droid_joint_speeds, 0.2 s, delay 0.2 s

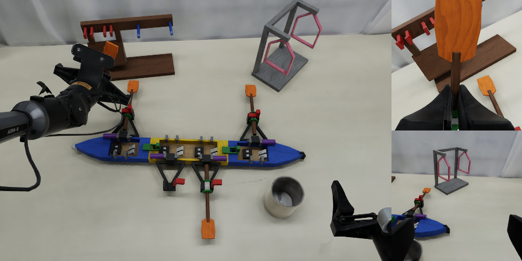R joints 4 1 -1 -6 18 2, 181 -299 205, 97 1 -23, 3 -100 8, 100. L joints -12 109 -56 -23 -18 38, 489 202 142, 85 -8 -52, -28 -90 -33, 7. Camera -12 7 713, 52 -2 -85, -2 -100 2

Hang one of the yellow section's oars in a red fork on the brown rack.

[0.00, 0.00, 0.00, 0.00, 0.00, 0.00, 0.00, 0.01, 0.37, -0.29, -0.36, -0.34, -0.30, 1.00]
